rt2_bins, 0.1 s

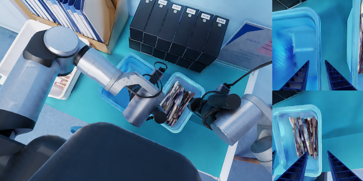R 323 -188 156, 21 13 -97, -23 -96 -18, 48. L 330 35 99, 36 12 -92, -23 -95 -21, 40. Camera 150 -14 884, 22 9 -97, 38 -92 0

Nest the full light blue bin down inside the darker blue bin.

0 128 128 128 128 128 128 138 129 123 137 122 129 129 156
